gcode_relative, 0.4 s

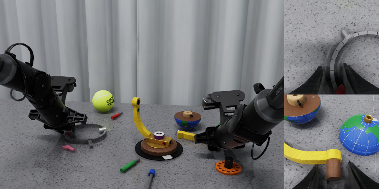R 473 -171 11, 80 15 -58, 22 -97 5, 34. L 483 219 16, 64 -5 -76, -8 -100 0, 23. Camera -311 -83 391, 94 12 -32, 13 -99 0

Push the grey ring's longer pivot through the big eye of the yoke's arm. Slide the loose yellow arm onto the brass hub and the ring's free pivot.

T1 G91 G1 X2.2 Y0.2 Z-1.0 A-0.1 B-0.1 C0.0 S29.3
T2 G91 G1 X2.0 Y0.5 Z-2.2 A0.6 B0.0 C0.2 S18.8
